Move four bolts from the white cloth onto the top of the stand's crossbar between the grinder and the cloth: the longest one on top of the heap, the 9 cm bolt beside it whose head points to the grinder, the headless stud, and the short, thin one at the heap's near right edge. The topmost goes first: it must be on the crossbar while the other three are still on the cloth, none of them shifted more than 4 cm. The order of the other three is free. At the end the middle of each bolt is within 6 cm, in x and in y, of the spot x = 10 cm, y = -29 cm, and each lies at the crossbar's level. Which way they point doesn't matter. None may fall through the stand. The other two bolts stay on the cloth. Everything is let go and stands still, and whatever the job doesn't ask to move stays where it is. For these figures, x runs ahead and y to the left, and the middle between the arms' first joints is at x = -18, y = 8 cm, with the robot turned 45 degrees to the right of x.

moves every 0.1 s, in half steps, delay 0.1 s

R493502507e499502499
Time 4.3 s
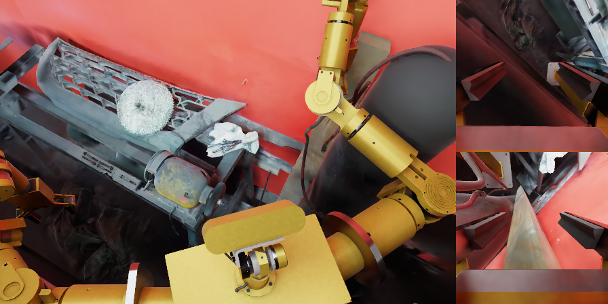C560 R579731441499600500473499596091e560673389 L367770347500600502596500527092e335724315

R473514523504500502500e497510500
R442528541507498502500e490520498
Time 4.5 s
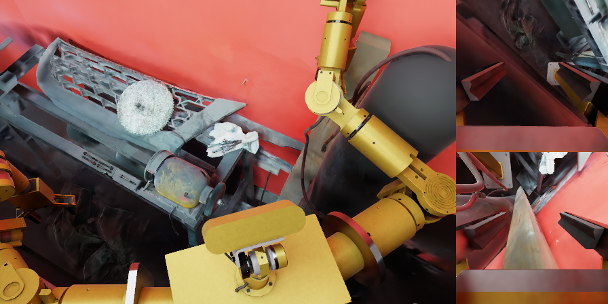C560 R577732443498600502473498596091e559674389 L367770347500600502596500527092e335724315

R408542549506496503500e486528497
R382554541504494507500e486532497
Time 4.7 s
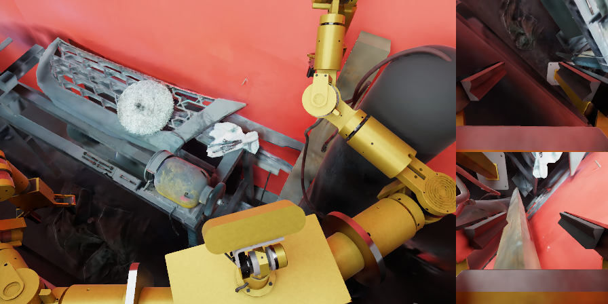C560 R566736449497600505472495596091e558676389 L367770347500600502596500527092e335724315

R355568525501494510500e480538494
R336582499495496513500e482540492
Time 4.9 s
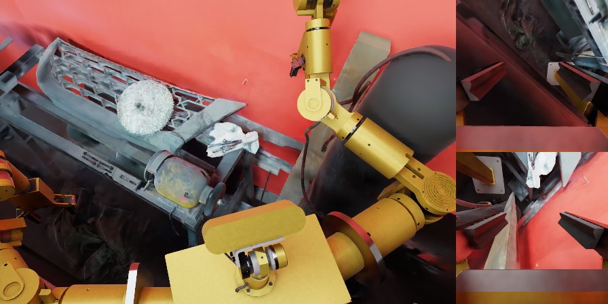C560 R550742452492600506471492595091e556680388 L367770347500600502596500527092e335724315

R331590470487496515500e482540492
R339588443481498515500e486536494
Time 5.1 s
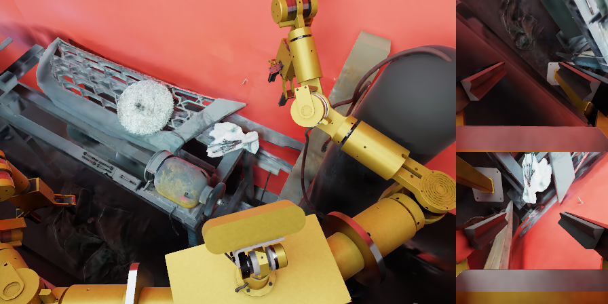C560 R531751449486599501470495595091e555683388 L367770347500600502596500527092e335724315

R360582426480502514500e486534491
R386572421480504511500e485532490
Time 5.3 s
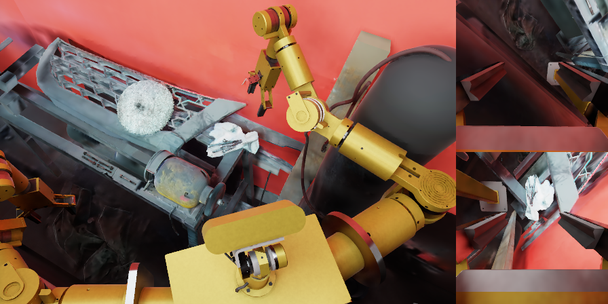C560 R513761439480598492472502596091e552688386 L367770347500600502596500527092e335724315

R414556430480504508500e493522496
R454534458487502504500e499512501
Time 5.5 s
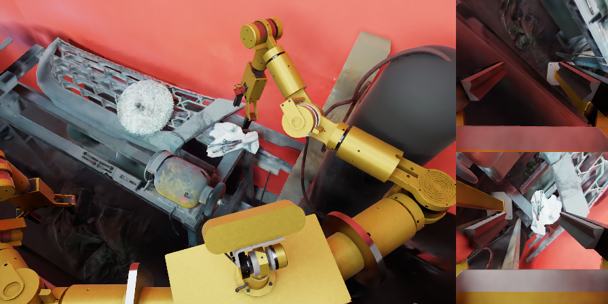C560 R505765433477597487472507596091e552689385 L367770347500600502596500527092e335724315

R488514487e500506500
R499504501
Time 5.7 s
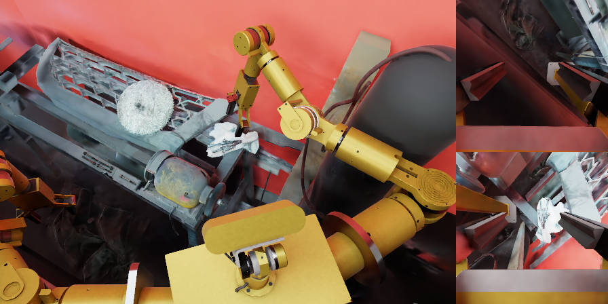C560 R503767430477596485472508596091e551690385 L367770347500600502596500527092e335724315

R501502504
R503502506
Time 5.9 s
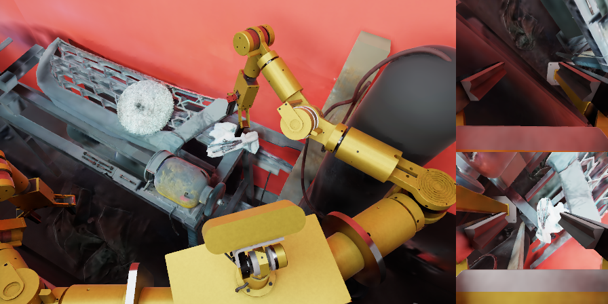C560 R503767431477596485472508596091e551690385 L367770347500600502596500527092e335724315

R501502504
R501502504
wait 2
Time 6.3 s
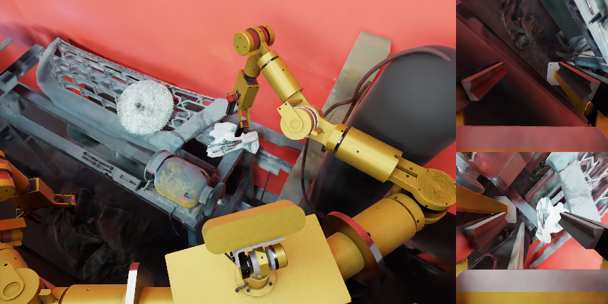C560 R503767431477596485472508596091e551690385 L367770347500600502596500527092e335724315

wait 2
R500506506e500506500
R498522518504506499500e500520503
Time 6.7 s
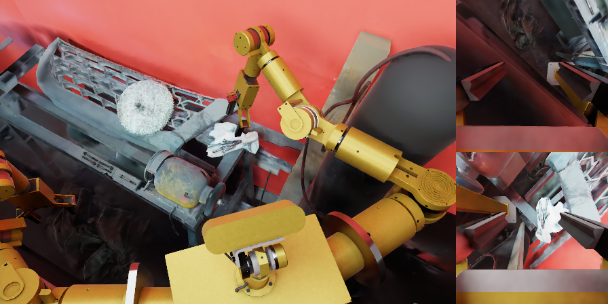C560 R502767431477596485472508596091e552691386 L367770347500600502596500527092e335724315

R498544535509510497500e499538501
R489562541510510496500e501552504
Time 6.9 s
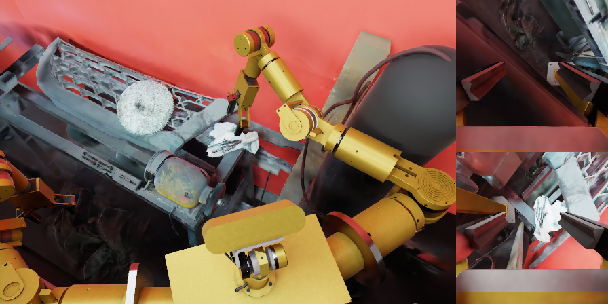C560 R503771436477597489477505597091e552694387 L367770347500600502596500527092e335724315

R486576541513510496500e503562506
R483586538513508496500e501572499
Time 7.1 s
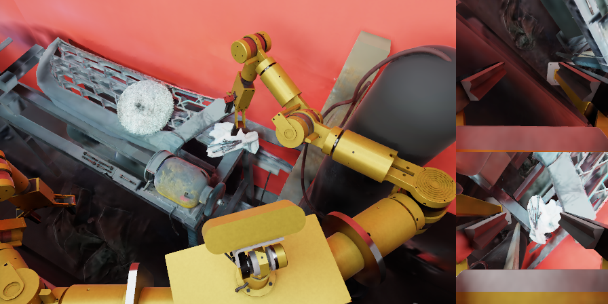C560 R500778440478597495480501598091e552700387 L367770347500600502596500527092e335724315

R468588519511506497500e504572499
R467588509511502497500e504572493
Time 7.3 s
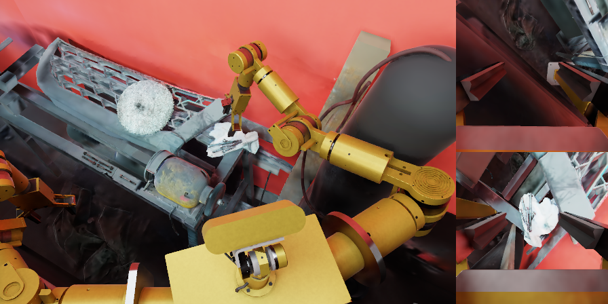C560 R496789444478597501484495599091e553708387 L367770347500600502596500527092e335724315

R461584488506500500500e504566490
R464576479506498500500e504558490
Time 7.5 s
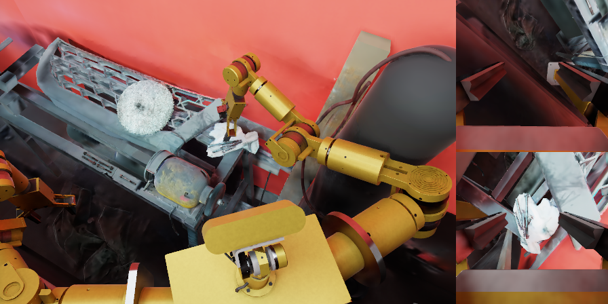C560 R492795443477597503485493599091e553713386 L367770347500600502596500527092e335724315

R471558475e503546489
R482538481e503524494
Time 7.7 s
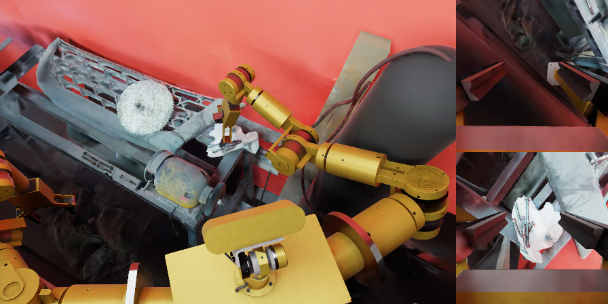C560 R489801441477597504484492598091e553718386 L367770347500600502596500527092e335724315

R496516493e500510497
hold
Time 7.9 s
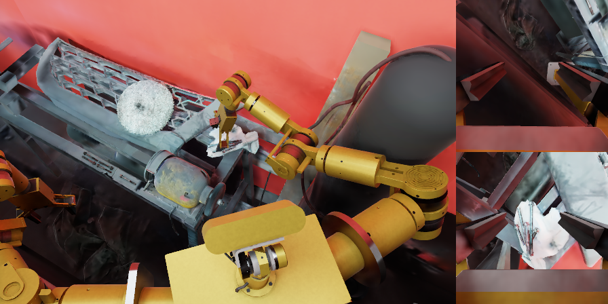C560 R487803440477597504483492598091e554719385 L367770347500600502596500527092e335724315

hold
hold
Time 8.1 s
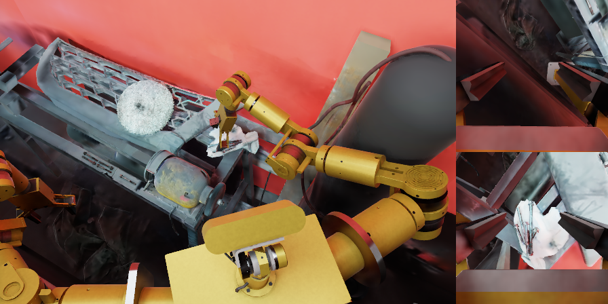C560 R488803440477597505483491598091e554719385 L367770347500600502596500527092e335724315

hold
R500500500501498501460
R500500500500498500460
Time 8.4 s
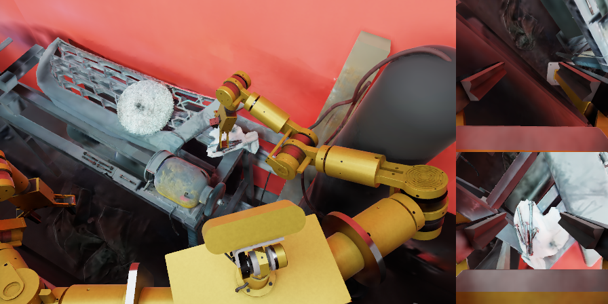C560 R488803440477597504483491598072e554720385 L367770347500600502596500527092e335724315

R499502499499500501460
R500496503501500501460
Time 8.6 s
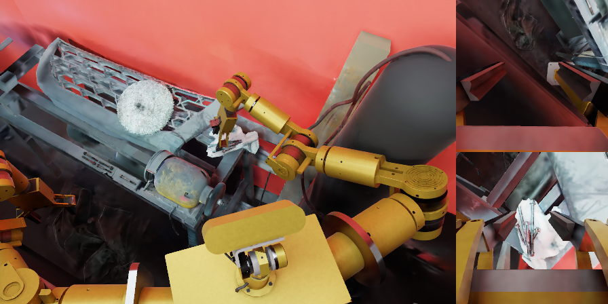C560 R487803439477597504483492598045e554720385 L367770347500600502596500527092e335724315

R500500500500500500471
R500502497500500500485
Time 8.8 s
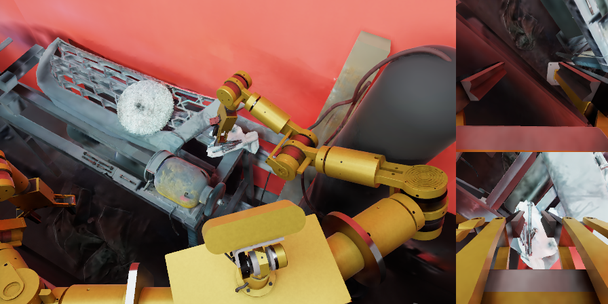C560 R488804439477597504483492598018e554720385 L367770347500600502596500527092e335724315

hold
hold
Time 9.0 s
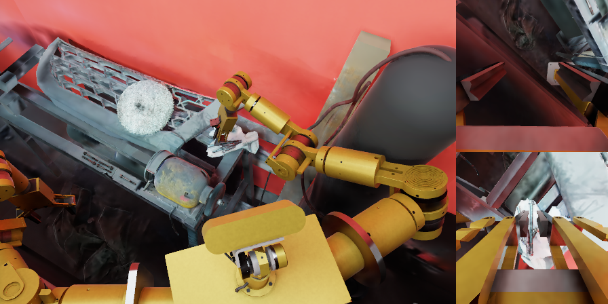C560 R487803440476597505483490598016e554720385 L367770347500600502596500527092e335724315

hold
hold
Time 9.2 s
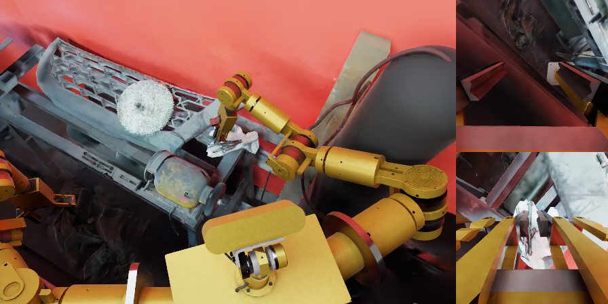C560 R488803440476597505483491598016e554720385 L367770347500600502596500527092e335724315

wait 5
R497510500e500488506
R490530498499500499500e498478507
R487546495497502497500e497468511
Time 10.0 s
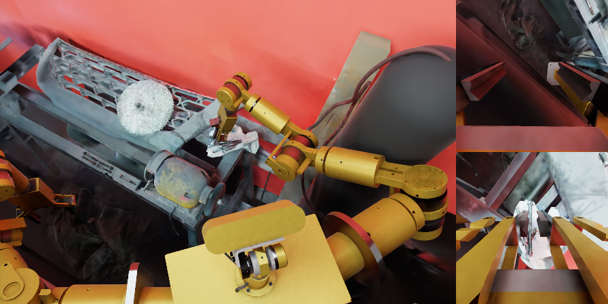C560 R487807439477597504483492598016e553719385 L367770347500600502596500527092e335724315

R494536497e497474508
R503512500e499490501
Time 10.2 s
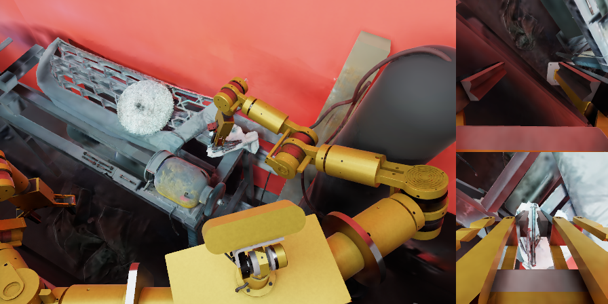C560 R485810438477597504484492598016e553717385 L367770347500600502596500527092e335724315

hold
hold
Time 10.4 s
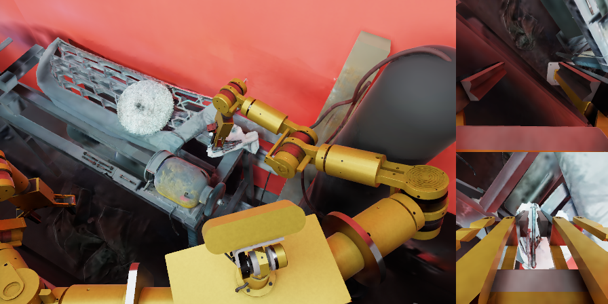C560 R485811438477597504484492598016e553717385 L367770347500600502596500527092e335724315

hold
hold
R501500499500500500484
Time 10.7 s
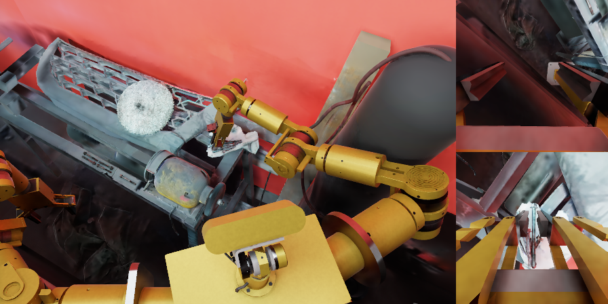C560 R485811438477597504484492598016e553717385 L367770347500600502596500527092e335724315

R502500496500500500484
R500502494500500500493
